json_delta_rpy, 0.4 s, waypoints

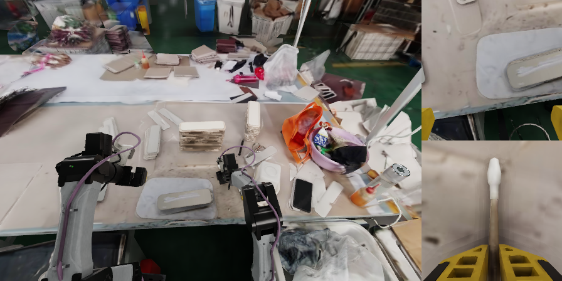R 492 -83 13, 50 21 -84, 38 -92 0, 9. L 281 270 304, 48 -1 -88, -2 -100 0, 94. Camera -56 -38 879, 68 3 -73, 7 -100 2

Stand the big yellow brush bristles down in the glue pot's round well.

{"right": {"position": {"x": -21.6, "y": -16.6, "z": 61.7}, "rotation": {"roll": 4.2, "pitch": 4.8, "yaw": -8.4}, "grip": 0.00}, "left": {"position": {"x": 0.8, "y": -79.2, "z": -22.2}, "rotation": {"roll": 8.7, "pitch": 4.1, "yaw": -25.0}}}
